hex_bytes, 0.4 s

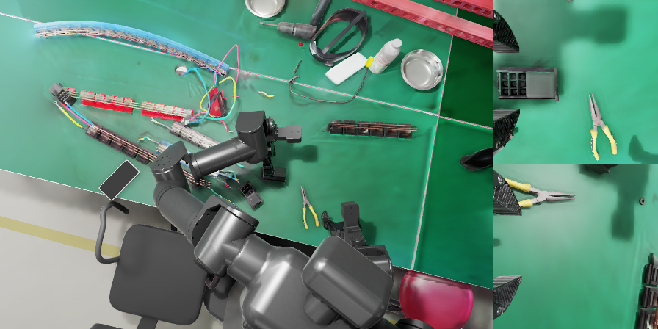R 322 1414 -1, -4 89 46, 99 -2 13, 69. L 96 1415 175, 23 90 -37, -7 -36 -93, 63. Camera 1512, 1 99 12, 100 -1 0

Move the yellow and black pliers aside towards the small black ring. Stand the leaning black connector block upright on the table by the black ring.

7E868B85C85479678E5A67F67F6800800800800683
